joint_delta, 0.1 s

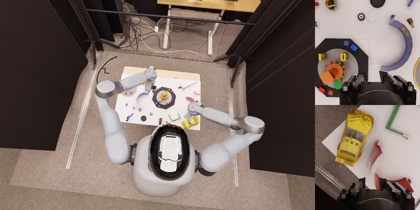R joints 6 38 -73 110 -40 -20 -69, 408 -250 111, 27 -21 -94, 63 78 0, 30. L joints -23 -62 80 -72 27 -44 54, 532 138 131, 0 0 -100, 11 99 0, 30. Camera -1 42 1400, 31 2 -95, 10 -99 1

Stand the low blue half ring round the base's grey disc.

R500500500500500500500501 L443502603488546478377499
